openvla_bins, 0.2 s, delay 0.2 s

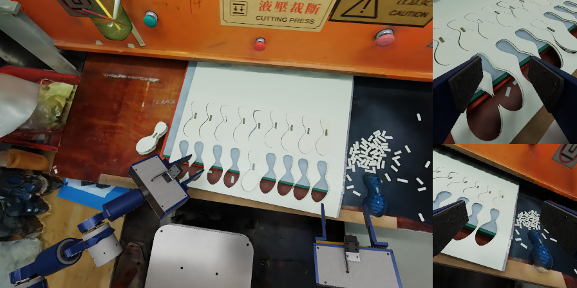R 321 168 558, 16 -81 56, 92 -8 -38, 86. L -70 67 679, 64 -32 70, 63 74 -24, 53. Camera 776, -6 -26 -96

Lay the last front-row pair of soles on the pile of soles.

128 128 128 128 128 128 255 168 144 126 133 129 114 152
